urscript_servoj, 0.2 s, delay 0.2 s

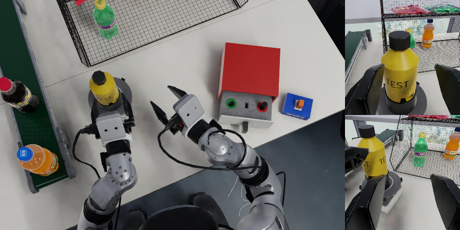R joints -35 -25 6 -42 57 61 -24, 335 -41 208, 87 48 -15, 48 -88 0, 49. L joints -36 17 -13 -40 -46 59 56, 358 75 211, 100 -2 -9, -2 -100 -2, 55. Camera 78 4 941, 28 -7 -96, -25 -97 0
servoj([-0.6121, -0.4311, 0.1030, -0.7389, 0.9987, 1.0625, -0.4259]) # right
rq_move(103) # right
servoj([-0.6340, 0.3044, -0.2324, -0.7008, -0.8099, 1.0366, 0.9799]) # left
rq_move(85) # left

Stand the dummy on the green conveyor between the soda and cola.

servoj([-0.5152, -0.4523, 0.0458, -0.8186, 1.0419, 1.0902, -0.4659]) # right
rq_move(99) # right
servoj([-0.7360, 0.2370, -0.1849, -0.6475, -0.8416, 1.1210, 1.0777]) # left
rq_move(87) # left
